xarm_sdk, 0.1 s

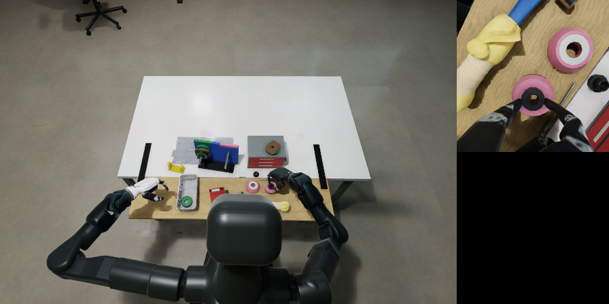R 483 -158 52, -10 14 -99, 84 55 -1, 28, tips 8 91 174, 9 138 188, -5 90 119, -23 94 124, -42 95 121. L 368 327 174, -15 -48 -87, 97 -24 -4, 38, tips -14 107 165, -14 168 173, 1 110 113, 22 112 112, 38 116 113. Camera -89 12 1257, 53 4 -85, 4 -100 -1
right.set_servo_cartesian([483.4, -157.8, 52.4, -179.5, -9.8, 123.2])
right.set_gripper_position(261)
right.move_thumb(8.0, 90.5, 173.9)
right.move_index(8.8, 138.4, 188.0)
right.move_middle(-4.5, 90.0, 119.5)
right.move_ring(-23.4, 94.1, 124.4)
right.move_little(-42.0, 95.4, 121.2)
left.set_servo_cartesian([367.7, 327.2, 173.7, -177.7, 29.9, 77.1])
left.set_gripper_position(344)
left.move_thumb(-14.0, 106.9, 165.1)
left.move_index(-13.8, 168.4, 173.0)
left.move_middle(1.0, 109.8, 112.6)
left.move_ring(21.6, 111.8, 112.4)
left.move_little(37.8, 115.5, 112.8)

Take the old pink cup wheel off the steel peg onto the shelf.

right.set_servo_cartesian([488.9, -159.5, 50.4, -178.8, -11.4, 122.2])
right.set_gripper_position(0)
right.move_thumb(8.0, 90.4, 174.0)
right.move_little(-41.9, 95.4, 121.0)
left.set_servo_cartesian([367.7, 327.2, 173.6, -177.7, 29.9, 77.1])
left.set_gripper_position(383)
left.move_index(-13.8, 167.6, 173.0)
left.move_little(37.8, 115.5, 112.7)
